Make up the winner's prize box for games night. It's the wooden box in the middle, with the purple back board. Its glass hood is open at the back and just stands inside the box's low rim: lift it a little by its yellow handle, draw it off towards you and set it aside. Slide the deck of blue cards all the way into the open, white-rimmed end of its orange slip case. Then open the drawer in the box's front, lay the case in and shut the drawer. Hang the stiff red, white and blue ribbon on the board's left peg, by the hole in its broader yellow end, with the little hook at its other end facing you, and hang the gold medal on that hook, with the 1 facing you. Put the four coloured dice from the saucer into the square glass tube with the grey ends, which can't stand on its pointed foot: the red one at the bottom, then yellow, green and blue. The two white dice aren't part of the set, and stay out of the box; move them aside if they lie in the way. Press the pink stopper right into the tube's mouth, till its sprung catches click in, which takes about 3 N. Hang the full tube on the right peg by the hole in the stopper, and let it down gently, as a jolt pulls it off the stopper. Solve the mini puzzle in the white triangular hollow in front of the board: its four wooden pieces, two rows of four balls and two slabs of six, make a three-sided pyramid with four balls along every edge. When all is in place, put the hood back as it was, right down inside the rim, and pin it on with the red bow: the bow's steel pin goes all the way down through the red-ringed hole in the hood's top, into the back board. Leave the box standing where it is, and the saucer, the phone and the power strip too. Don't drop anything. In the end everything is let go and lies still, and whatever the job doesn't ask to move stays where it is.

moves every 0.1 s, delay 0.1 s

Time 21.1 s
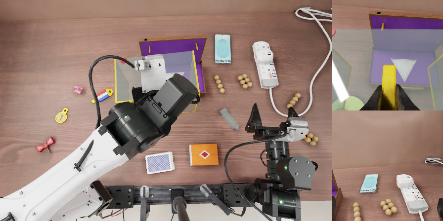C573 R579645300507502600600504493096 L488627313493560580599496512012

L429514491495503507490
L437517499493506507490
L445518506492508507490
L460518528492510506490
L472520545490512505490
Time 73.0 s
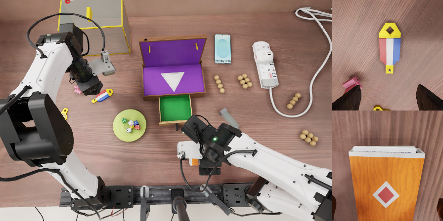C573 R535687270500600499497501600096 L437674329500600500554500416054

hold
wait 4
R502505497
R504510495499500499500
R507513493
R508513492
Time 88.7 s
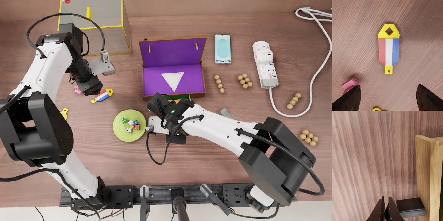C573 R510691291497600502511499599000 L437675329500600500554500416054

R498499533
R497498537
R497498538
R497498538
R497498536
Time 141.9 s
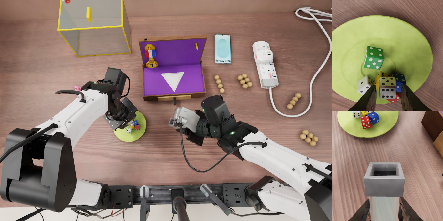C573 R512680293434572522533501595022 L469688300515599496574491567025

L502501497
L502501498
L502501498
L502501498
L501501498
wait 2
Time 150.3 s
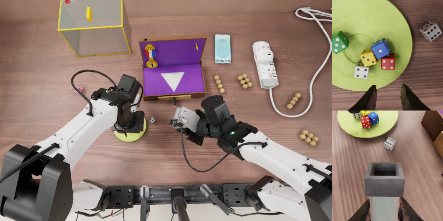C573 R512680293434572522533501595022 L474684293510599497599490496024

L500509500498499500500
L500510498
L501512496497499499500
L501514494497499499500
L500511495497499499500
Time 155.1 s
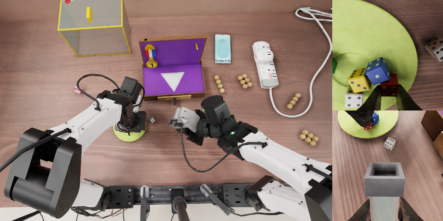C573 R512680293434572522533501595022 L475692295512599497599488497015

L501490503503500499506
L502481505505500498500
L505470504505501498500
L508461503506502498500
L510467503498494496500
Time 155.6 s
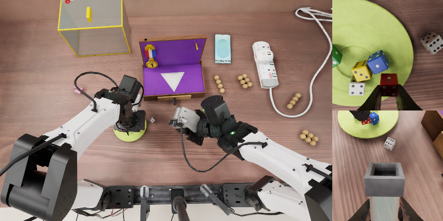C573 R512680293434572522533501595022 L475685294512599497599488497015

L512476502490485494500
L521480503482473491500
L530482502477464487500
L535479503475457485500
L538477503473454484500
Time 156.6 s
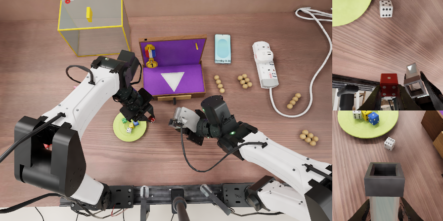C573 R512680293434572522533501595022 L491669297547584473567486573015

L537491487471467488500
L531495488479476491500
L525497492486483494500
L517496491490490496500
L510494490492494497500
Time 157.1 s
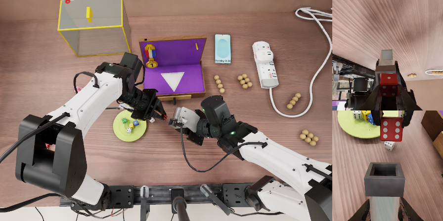C573 R512680293434572522533501595022 L501668299564573476536499593015

L508494489494497497500
L507495490496499496500
L507495490497499496500
L506495490497500496500
L505495492498500497500
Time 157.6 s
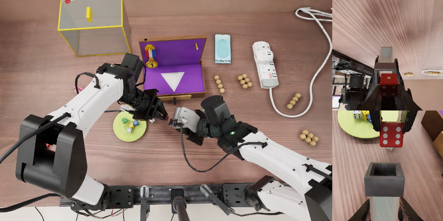C573 R512680293434572522533501595022 L502668297565571475533503594015

L504496495
L502498496
L500500498
hold
hold
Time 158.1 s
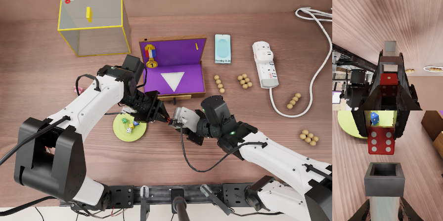C573 R512680293434572522533501595022 L503667296567570474533503594015

hold
L501503500
L503505500
L505505500
L506505499
L504504499
L502504499
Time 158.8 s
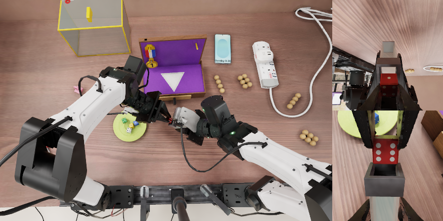C573 R512680293434572522533501595022 L505668296567570475534501594015

L501503500
L501503500
L501503500
L500503500
L500503500
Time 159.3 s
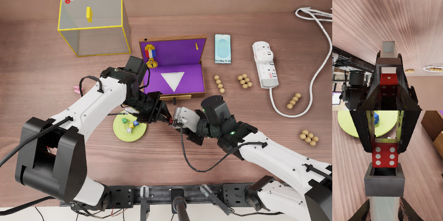C573 R512680293434572522533501595022 L505668296567570475533502594015

L500503500
L500503500
L500503500
L500503500
L500503500
L500502500
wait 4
L501502500501500500500
L503504499
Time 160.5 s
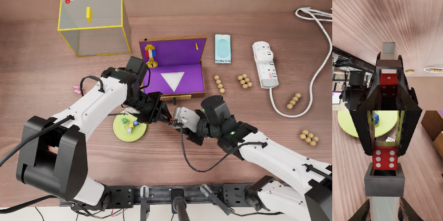C573 R512680293434572522533501595022 L506668296567570475533502594015

L502504498
L500503497
hold
hold
hold
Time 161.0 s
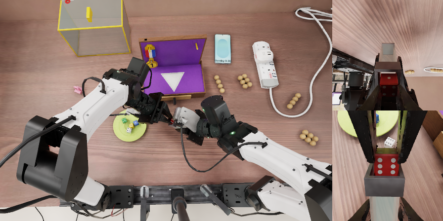C573 R512680293434572522533501594022 L506669296567570475533502594015

L500502499
L501502499501500500500
L501501499
hold
L500499500501500500514
L500499500501500500508
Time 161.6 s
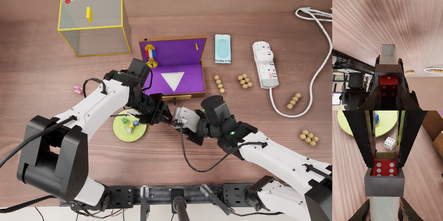C573 R512680293434572522533501594022 L507670295567570475533502594020

hold
hold
hold
hold
hold
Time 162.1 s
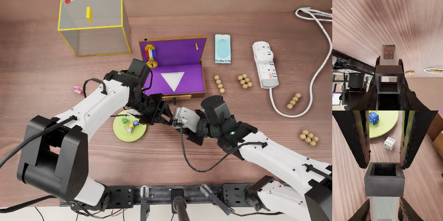C573 R512680293434572522533501594022 L507670295567570475533502594023

L496489507503499499500
L492480514505498498500
L483481516503500500500
L477485518502502501500
L472497516509515504500
L470509511514527506500
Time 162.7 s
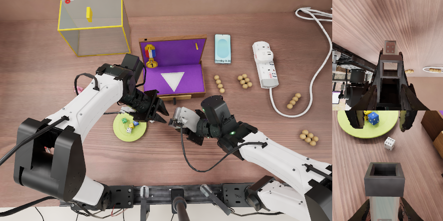C573 R512680293434572522533501594022 L501665297564571473535505594023

L467518508519537507500
L465520507522542507500
L464524500521546508500
L464527493519549509500
L463521497522549510500
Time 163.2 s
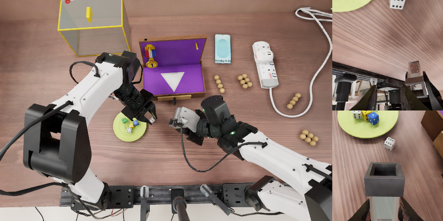C573 R512680293434572522533501594022 L489672295540584463574493566023

L462515501524548510500
L461515501523548511500
L460513502522548512500
L460514501520547513500
L459516500519547514500
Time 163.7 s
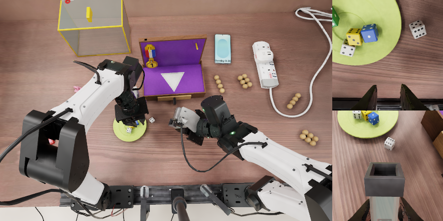C573 R512680293434572522533501594022 L477679294511596474599493514023

L467513499513538512500
L475509499507529509500
L485505501504518506500
L491502502502511504500
L494499502502506502500
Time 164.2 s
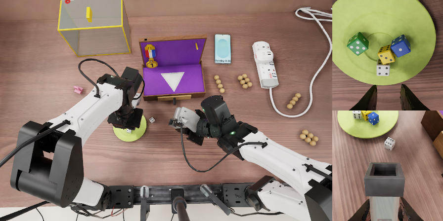C573 R512680293434572522533501594022 L468684293495598483598502481023

L496498503502504501500
L497498502501503501500
L497498502501503501500
L498498502
L499498502
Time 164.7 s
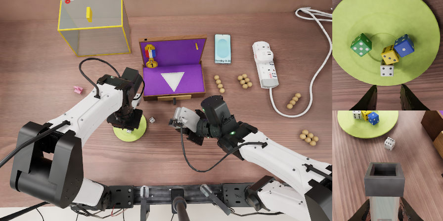C573 R512680293434572522533501594022 L468684294493599485597503478023

L499498502
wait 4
L501499502
L501499502
L501499502
L501499502
L500503501500499500500
L499507499499498501500
L498510497498498501500
L497511496497498501500
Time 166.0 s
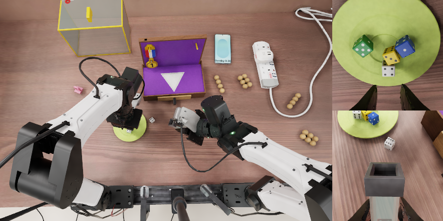C573 R512680293434572522533501594022 L468684294493599486597503477023

L497514494497498501500
L497517492497498501500
L497519490496498502500
L496518487495498502500
L496515488495498502500
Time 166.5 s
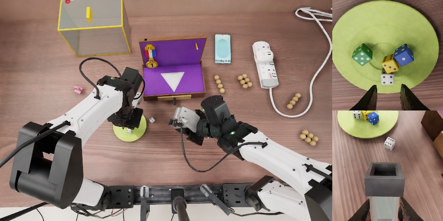C573 R512680293434572522533501594022 L468685296494599489597503477023

L496514488494498502500
L496513488494499502500
L496513489495499502500
L496512489495499502500
L497509491496499502500
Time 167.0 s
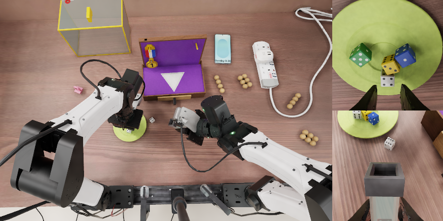C573 R512680293434572522533501594022 L468687294493599486597503478023

L498505495
L499503498
hold
hold
hold
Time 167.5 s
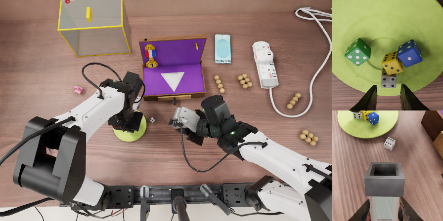C573 R512680293434572522533501594022 L467689293492598484598504479023

hold
L500503499
L500506499501500499500
L499508499502500499500
L499508498
L499505498
hold
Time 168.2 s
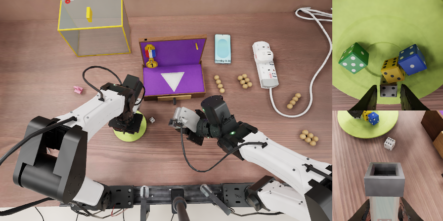C573 R512680293434572522533501594022 L467692292493599486598504479023

hold
hold
hold
L500499501501500500487
L500499501501500500487
L500499501501500500494
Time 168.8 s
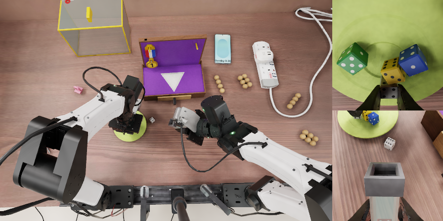C573 R512680293434572522533501594022 L467692292493599486598504479015

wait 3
L504488506503501499506
L508477511506502498500
L508466511506502498500
L507458513506501498500
L506467499505501497500
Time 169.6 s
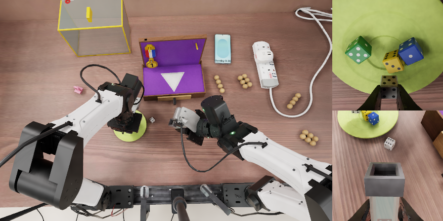C573 R512680293434572522533501594022 L467686293493599487598504479015

L504478484505501497500
L503490471507501496500
L502498463508501495500
L501505465509499495500
L500507471508498495500
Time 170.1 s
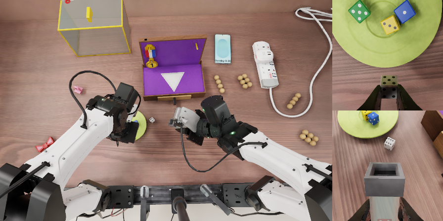C573 R512680293434572522533501594022 L466682282497600499598503478015

L501506480504498496500
L503510489500499498500
L504514495
L503516494497500499500
L503516493495500500500
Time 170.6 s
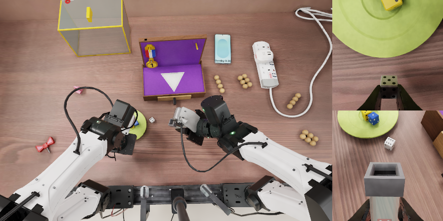C573 R512680293434572522533501594022 L465687277499600503598502480015

L503513495496500500500
L503511495497501499500
L503507496
L504506497
L504507498
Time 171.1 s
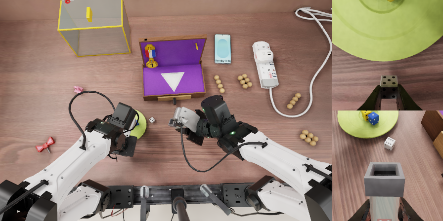C573 R512680293434572522533501594022 L465691277498600501598502480015

L504509498499500499500
L503508498
L503505497
L503502497
L504501497
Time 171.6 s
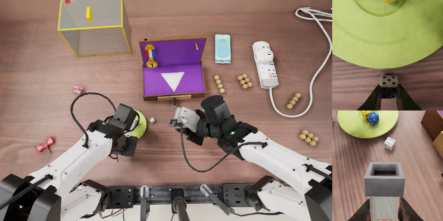C573 R512680293434572522533501594022 L465694277498600501598502481015

L504501498
L504501498
L504501498
L503500499
L502500500
hold
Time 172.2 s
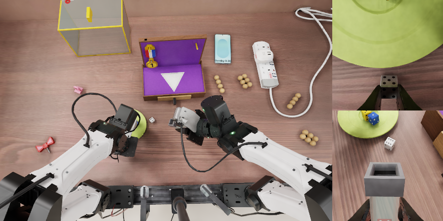C573 R512680293434572522533501594022 L465694276498600500598502480015

hold
hold
hold
L500499501500501499514
L500499501500501499509
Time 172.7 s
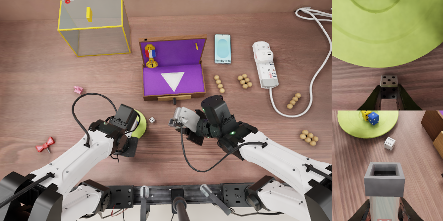C573 R512680293434572522533501594022 L465694276499600500598501480020

hold
hold
hold
hold
hold
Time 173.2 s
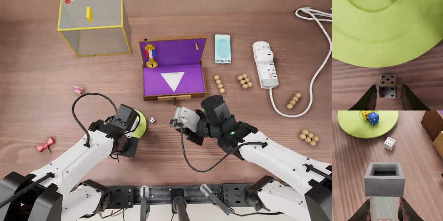C573 R512680293434572522533501594022 L466694276499600499598501479024

L503488508504500499500
L506477515508499497500
L506464515508499497500
L505458510506500498500
L502470517500490497500
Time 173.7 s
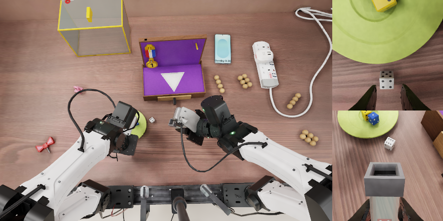C573 R512680293434572522533501594022 L466685278501600503598500479024

L500484526496481496500
L502495539494471492500
L505499545494465489500
L507505537494468490500
L509511526495473491500
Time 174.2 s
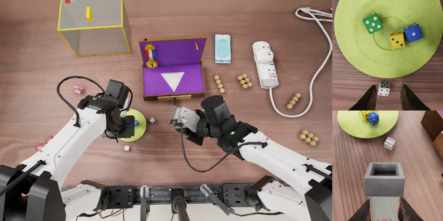C573 R512680293434572522533501594022 L467683292509600498599491510024

L510518507495483495500
L510521498496491497500
L506515494496495499500
L502511489495497500500
L502506491496498500500
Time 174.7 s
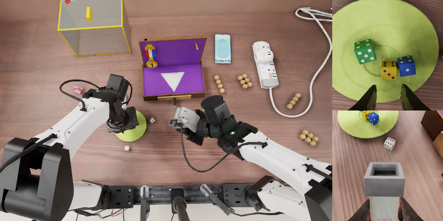C573 R512680293434572522533501594022 L469688295514599497596487523024

L502505492497498500500
L501505493497499500500
L501505492
L501504494
L501503496
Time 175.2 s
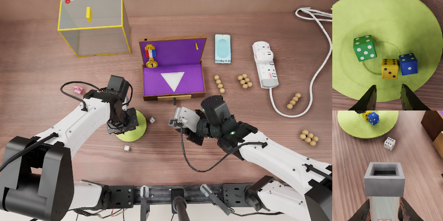C573 R512680293434572522533501594022 L469689293514599495596488524024

L500502499
hold
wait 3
L502496505
L504493509501500499500
L503499505501500500500
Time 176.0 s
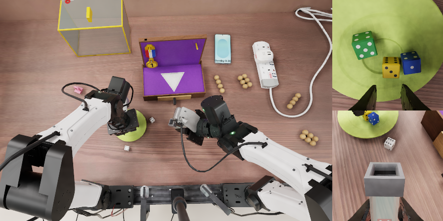C573 R512680293434572522533501594022 L469690293514599493596488525024

L503504503501500500500
L502506500
L500503503501499500500
L498500507
L498497511502498499500
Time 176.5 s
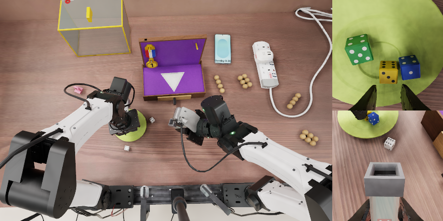C573 R512680293434572522533501594022 L470692293514599494596488525024

L498496514503498499500
L499494517504498499500
L498495516503499500500
L497496515
L497498512501500500500
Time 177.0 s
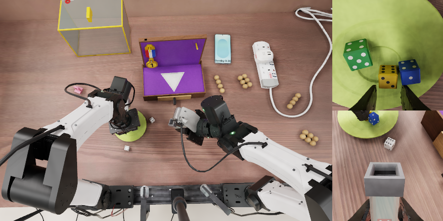C573 R512680293434572522533501594022 L470692294514599493596488525024

L497499510
L498498511
L498496511
L498495511
L498495511
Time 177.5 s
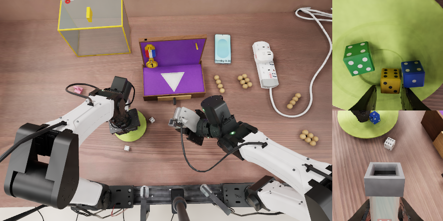C573 R512680293434572522533501594022 L470693294514599491596489526024

L498495512
L498495511
L499496510
L500497506
L500498504
L500499502
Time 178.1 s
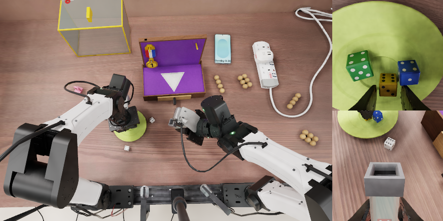C573 R512680293434572522533501594022 L470692296514599494596488525024

hold
hold
hold
L499500500499500500486
L499500500499500500486
L499500500499500500494
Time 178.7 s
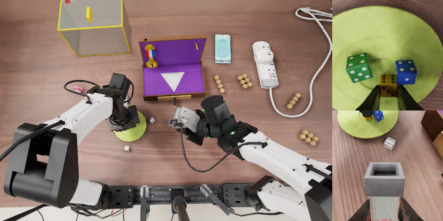C573 R512680293434572522533501594022 L470692297514599494596488525015

L500500498
L500500498
hold
L500491502503500500506
L500482505506500500500
L502472504506502500500
L506463504506503500500
L513467503499498498500
